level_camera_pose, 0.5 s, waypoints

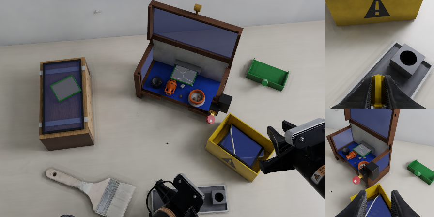R 233 676 289, -32 48 82, 93 0 36, 27. L 83 911 212, 55 65 53, 69 1 -72, 15. Camera 950, 0 89 45, 100 0 0
R558669322468548582593500536027 L521728303555565553569501428015

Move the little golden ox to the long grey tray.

R558669322468548582593500536028 L521729303555564553568501427008
